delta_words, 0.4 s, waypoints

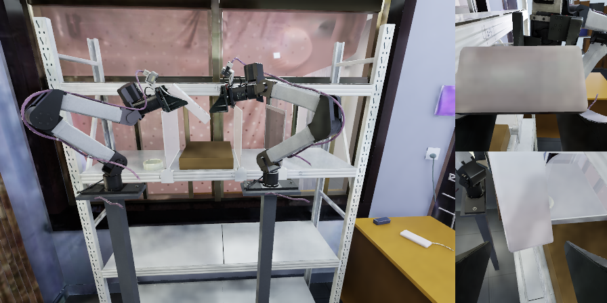R -56 77 897, -97 16 16, 14 -14 98, 86. L -178 51 893, 93 -35 11, 14 7 -99, 62. Camera 405, 0 29 96, 100 0 0

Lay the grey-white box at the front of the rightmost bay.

R left 3 up 13 near 7 tipaway 2 ccw 2 tipleft 1 open 1 L right 10 up 1 near 9 cw 5 tipright 3 close 40
